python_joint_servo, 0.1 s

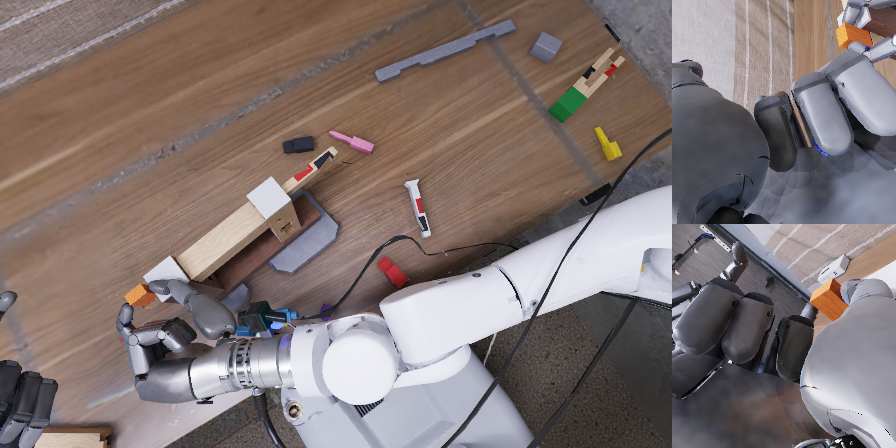R joints 1 -30 -90 -115 -138 16 17, 534 190 237, 97 19 -17, 18 -98 -9, 28, tips -22 -145 235, -18 -176 234, -4 -138 138, 19 -142 130, 32 -145 124. L joints 71 55 -26 -122 -101 44 24, 552 264 361, 50 -85 15, 46 12 -88, 62, tips -56 133 232, -54 204 232, -18 138 131, 4 142 127, 22 145 123. Camera 386 2 768, 18 -11 -98, -54 -84 0
right.servo_j([0.022, -0.525, -1.570, -2.009, -2.403, 0.275, 0.298])
right.gripper.move(0.028)
right.move_thumb(-0.022, -0.145, 0.235)
right.move_index(-0.018, -0.176, 0.234)
right.move_middle(-0.004, -0.138, 0.138)
right.move_ring(0.019, -0.142, 0.130)
right.move_little(0.032, -0.145, 0.124)
left.servo_j([1.247, 0.961, -0.448, -2.135, -1.766, 0.769, 0.424])
left.gripper.move(0.062)
left.move_thumb(-0.056, 0.133, 0.232)
left.move_index(-0.054, 0.204, 0.232)
left.move_middle(-0.018, 0.138, 0.131)
left.move_ring(0.004, 0.142, 0.127)
left.move_little(0.022, 0.145, 0.123)

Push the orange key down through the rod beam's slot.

right.servo_j([0.021, -0.530, -1.572, -2.019, -2.403, 0.279, 0.301])
right.gripper.move(0.031)
left.gripper.move(0.064)
left.move_index(-0.054, 0.203, 0.232)
